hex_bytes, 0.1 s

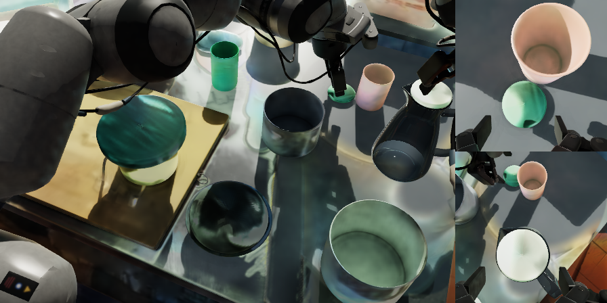R 400 578 587, -6 98 19, 96 0 29, 89. L 270 766 789, 31 95 2, 7 0 -100, 79. Camera 811, 1 80 60, 100 -1 0

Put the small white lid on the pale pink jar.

82B7FA85080080080000F82180385C8008008001FA
